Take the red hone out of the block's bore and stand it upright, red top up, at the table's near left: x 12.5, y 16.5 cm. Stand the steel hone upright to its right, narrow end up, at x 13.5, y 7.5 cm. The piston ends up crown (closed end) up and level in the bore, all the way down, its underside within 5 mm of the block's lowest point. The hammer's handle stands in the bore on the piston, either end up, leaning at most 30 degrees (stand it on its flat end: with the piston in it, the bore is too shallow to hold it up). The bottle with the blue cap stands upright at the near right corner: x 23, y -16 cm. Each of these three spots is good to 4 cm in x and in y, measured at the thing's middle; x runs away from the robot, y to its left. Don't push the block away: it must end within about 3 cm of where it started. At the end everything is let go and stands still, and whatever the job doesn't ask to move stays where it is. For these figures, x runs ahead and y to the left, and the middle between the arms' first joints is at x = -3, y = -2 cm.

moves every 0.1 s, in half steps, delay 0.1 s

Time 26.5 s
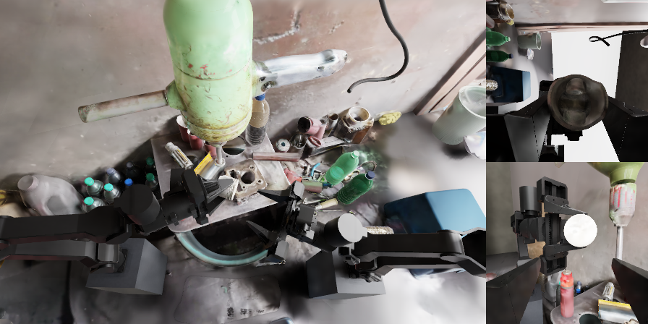C560 R512642303409478534535500594075 L501635311591502541503400500043

hold
hold
hold
hold
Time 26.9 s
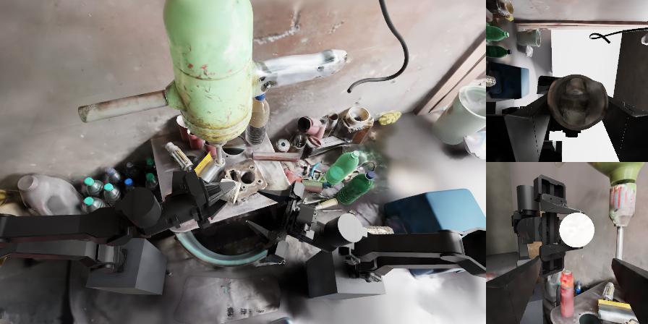C560 R512642303409478534535500594075 L502635310591502540502400501043

R487490504
R477478509500502502500
R468468514
R463464517502502502500
R465466515
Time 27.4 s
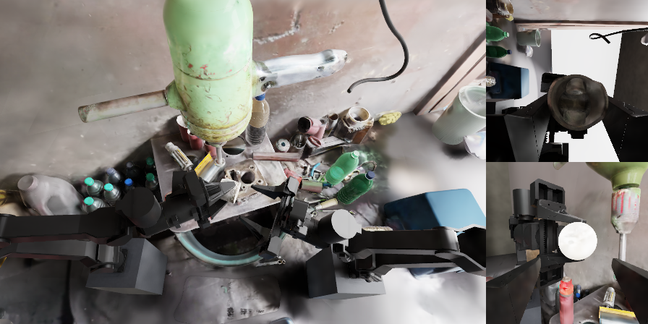C560 R507638305409477535536501593075 L502635310591502541502400501043

R468472512
R479478507
R487486506
R493494503
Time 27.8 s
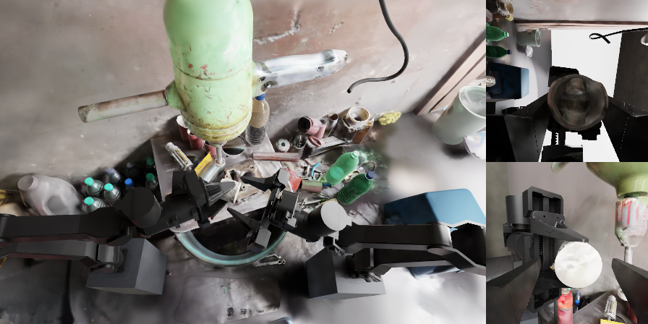C560 R502633307409477535536500593075 L502635310591502541502400501043

hold
R500500500500500502460
R500500500500500502460
R500500500500500500460
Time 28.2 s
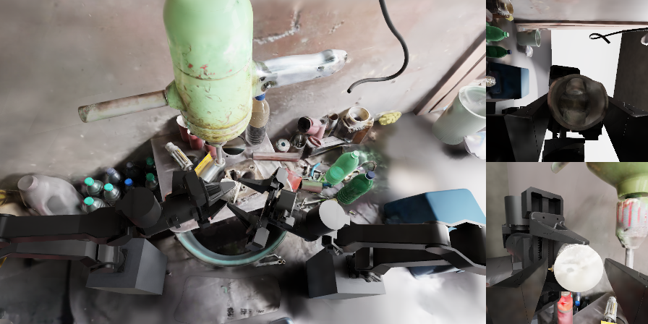C560 R501633308409477535536500593052 L502635310591502541502400501043

R500500500500500500460
R500498500500500500460
R500500502500500500460
R500500500500500500460
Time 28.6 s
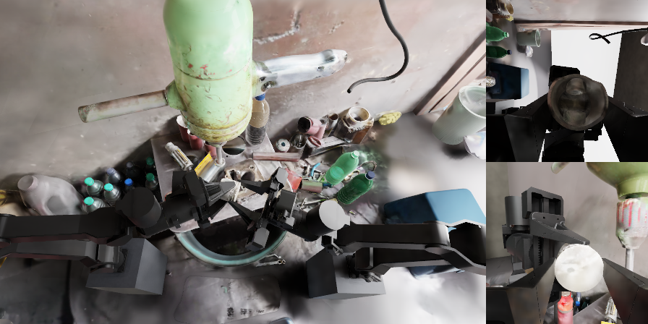C560 R501633308409476535536500593042 L502634310591502541502400501043

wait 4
L500500500500500500534
L500500500500500500534
L500500500500500498532
L500500500500502500512
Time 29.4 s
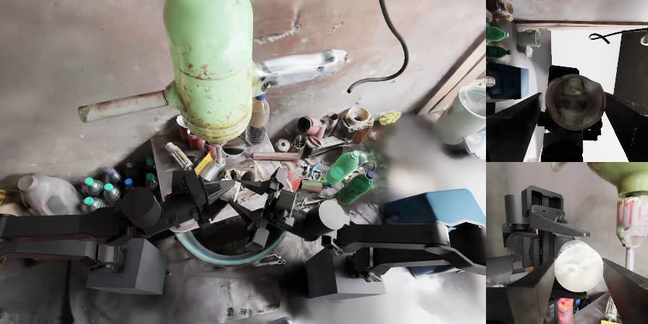C560 R501633308409477535536500593042 L502634310591502541502400501071

hold
hold
hold
hold
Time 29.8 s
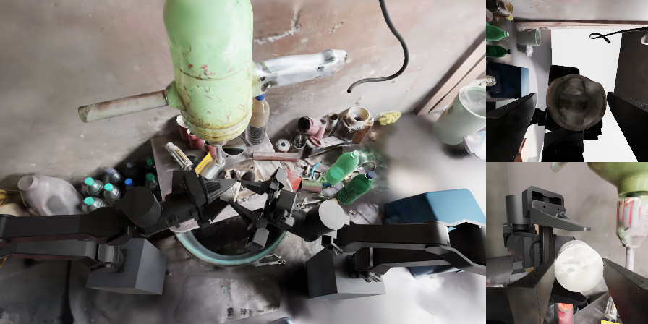C560 R501633308409477535536500593042 L502635310592502540502400501076

L492502497
L483500490
L475498488
L475498490
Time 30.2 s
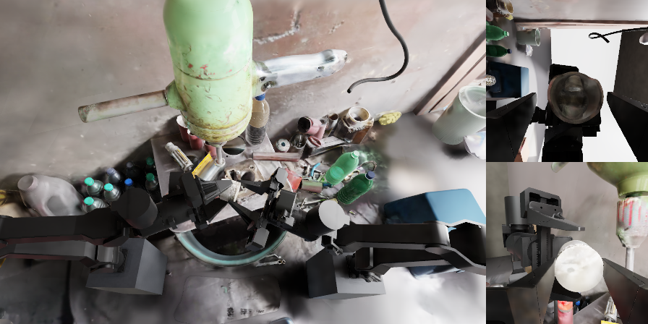C560 R501633308409477535536500593042 L500634309592502540502400501076

L475498490
L479498491
L488500496
L477486491
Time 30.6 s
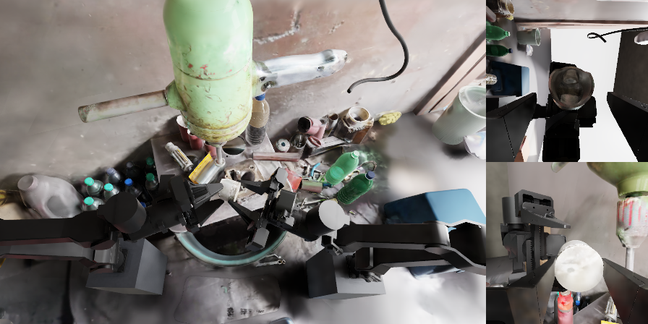C560 R501633308409477535536500593042 L495634307592502540502400501076

L460472484
L460470484
L471476488
L485486494
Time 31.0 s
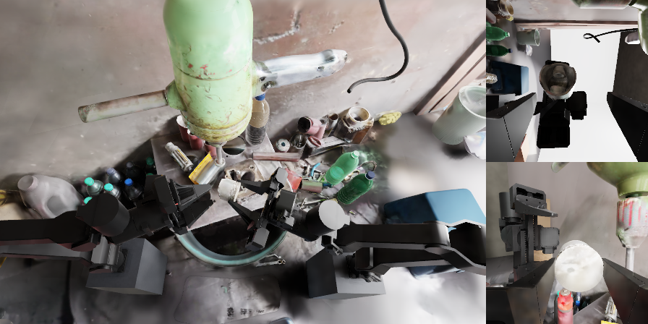C560 R501633308409477535536500593042 L490630304592502540502400501076

L496494497
hold
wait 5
L499504506500498502500
L493506521503492507500
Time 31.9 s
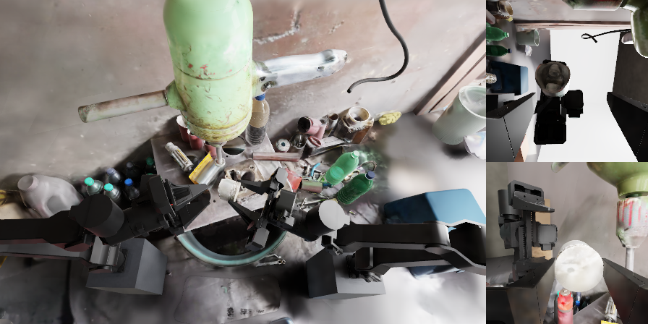C560 R501633308409477535536500593042 L488628304592502540502400501076

L486514540504486515500
L477520559507480523500
L465526574506476531500
L452530580503474535500
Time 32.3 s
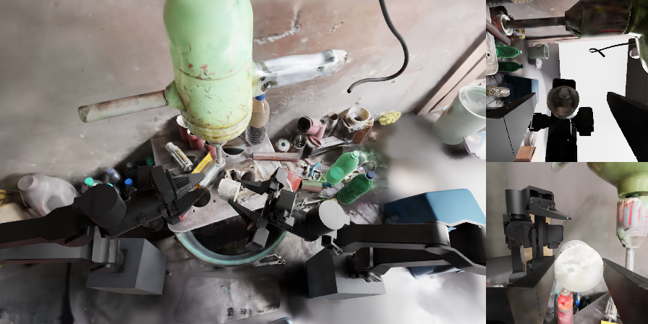C560 R501633308409477535536500593042 L484631313586511550514401499076

L437534584499472536500
L424536580497470538500
L413538570492470539500
L407538557487470536500
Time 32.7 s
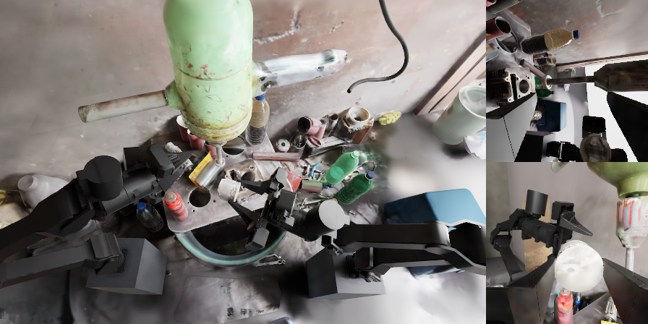C560 R501633308409477535536500593042 L471637330569532565538408505076

L405534543483472532500
L411532528482476526500
L419526517483478520500
L434522507484482516500
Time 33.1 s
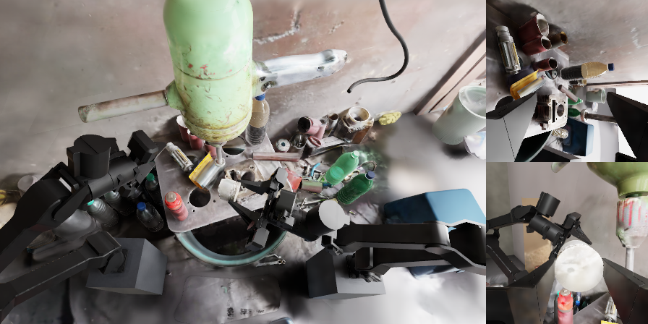C560 R501633308409477535536500593042 L452644338547552571553419524076

L451514501486488510500
L472508500491492505500
L490502499
hold
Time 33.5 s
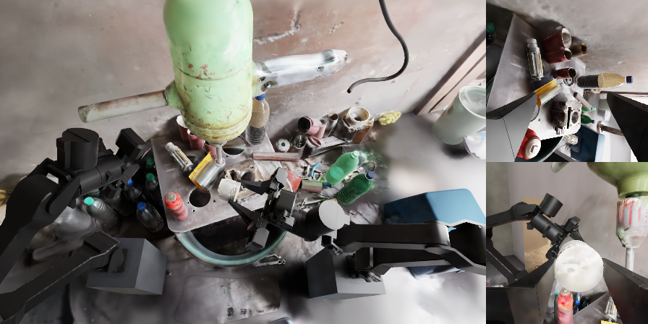C560 R501633308409477535536500593042 L443646338538560570556425534076

hold
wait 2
R500502502
R495508505499500494490
R490518515498502488490
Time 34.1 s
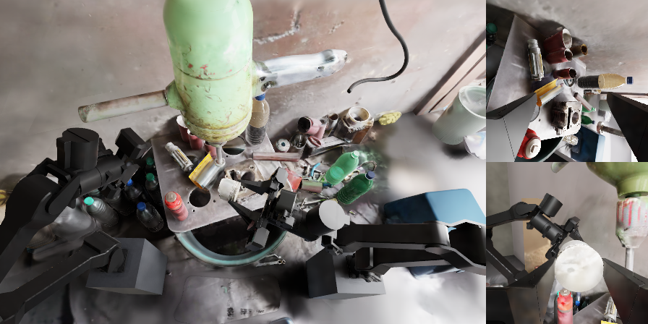C560 R501633308409477535536500593042 L443646338538560570556425534076

R487524522496504483490
R486532528495506479490
R485540534494508475490
R486546538492508471490
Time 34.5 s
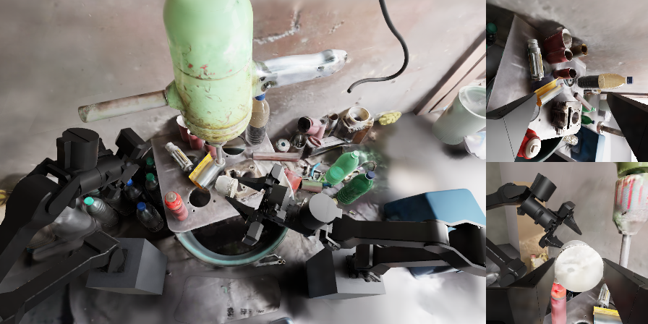C560 R499639313409490539539499592042 L443646338538560570556425534076

R490552543489508466490
R495556546487510464490
R503562547485510462490
R512562546483510461490
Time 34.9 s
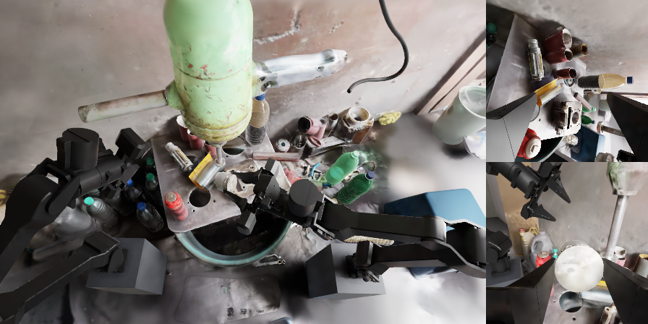C560 R498650321412515545545496589042 L443646338538561570556425535076

R520562545481510461490
R526562542481512461490
R535560537481512463490
R540554532479510465490
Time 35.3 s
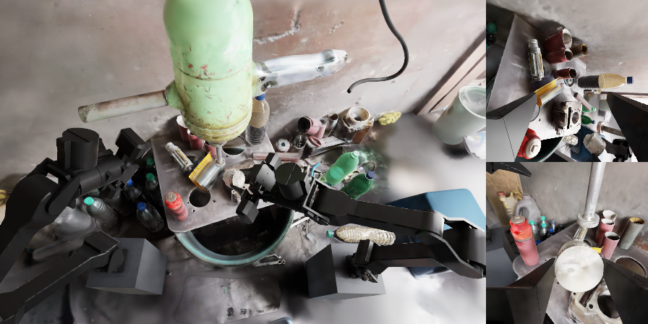C560 R503662330423543547550495586042 L443646338538561570556425535076

R545552527477510466490
R546546521478510469490
R548540515480510469490
R547534511480510473490
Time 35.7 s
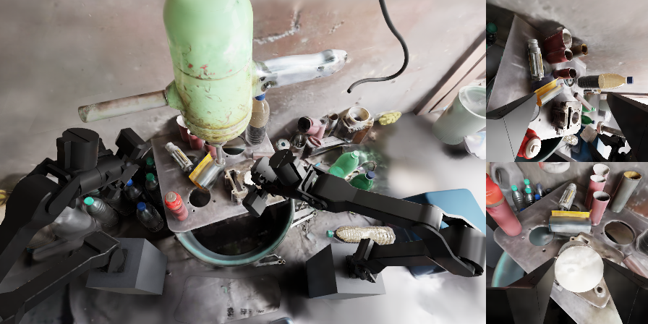C560 R512672334439566544555495583042 L443646338538561570556425535076

R543526508481508477490
R538520505482508481490
R532516503486506484490
R524510499492504489490
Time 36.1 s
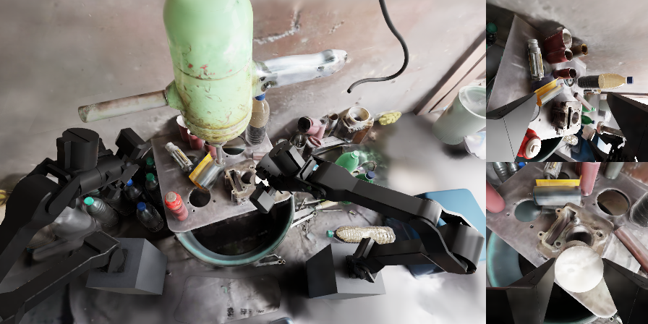C560 R521677336453580538559497581042 L443646338538561570556425535076

R514508500495502493490
R504502501
hold
hold
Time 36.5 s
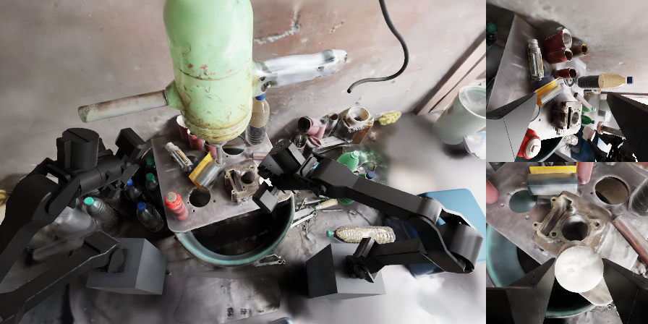C560 R523678336457583536560497580042 L443646338538561570556425535076

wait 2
R495500503
R487500508498500498490
R484502512
R484502514496500497490
